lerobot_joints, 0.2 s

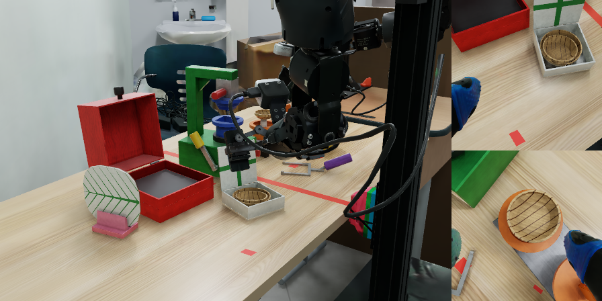R joints 28 43 -38 69 42 33 -27, 379 -173 149, 51 49 -70, 69 -72 0, 73. L joints 68 -91 15 102 -59 7 -49, 167 240 171, 74 -46 -50, -53 -85 0, 89. Camera -266 912 470, 56 -75 -34, -80 -60 -1
{"right_j1.pos": 28.1, "right_j2.pos": 43.5, "right_j3.pos": -37.9, "right_j4.pos": 69.2, "right_j5.pos": 42.1, "right_j6.pos": 33.4, "right_j7.pos": -27.2, "right_grip.pos": 77, "left_j1.pos": 68.5, "left_j2.pos": -90.7, "left_j3.pos": 14.8, "left_j4.pos": 101.9, "left_j5.pos": -59.3, "left_j6.pos": 6.8, "left_j7.pos": -48.9, "left_grip.pos": 94}

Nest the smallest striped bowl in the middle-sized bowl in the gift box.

{"right_j1.pos": 29.9, "right_j2.pos": 43.1, "right_j3.pos": -38.1, "right_j4.pos": 66.6, "right_j5.pos": 42.2, "right_j6.pos": 35.1, "right_j7.pos": -27.2, "right_grip.pos": 76, "left_j1.pos": 68.5, "left_j2.pos": -90.7, "left_j3.pos": 14.8, "left_j4.pos": 101.9, "left_j5.pos": -59.3, "left_j6.pos": 6.8, "left_j7.pos": -48.9, "left_grip.pos": 95}
